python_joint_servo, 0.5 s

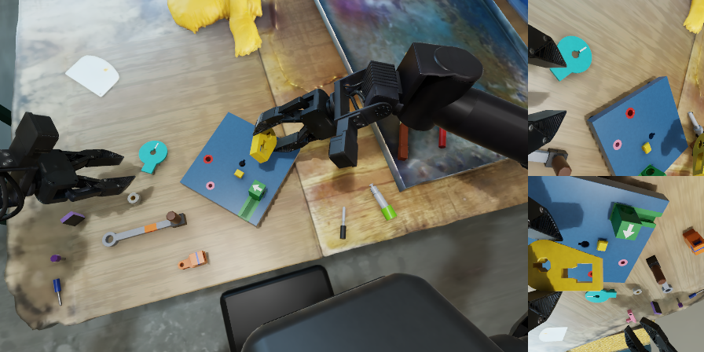R joints 116 -122 -112 -108 2 -21 46, 438 -33 137, 16 76 -63, 42 53 74, 56. L joints 59 97 58 -112 54 30 -49, 446 281 123, 22 -58 -79, -93 -36 0, 50. Camera 170 38 709, 31 -8 -95, -25 -97 0
right.servo_j([2.020, -2.130, -1.950, -1.880, 0.042, -0.369, 0.805])
right.gripper.move(0.056)
left.servo_j([1.027, 1.701, 1.006, -1.950, 0.943, 0.528, -0.849])
left.gripper.move(0.050)

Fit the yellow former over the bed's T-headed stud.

right.servo_j([2.288, -2.228, -2.115, -1.680, 0.052, -0.771, 0.363])
right.gripper.move(0.015)
left.gripper.move(0.052)
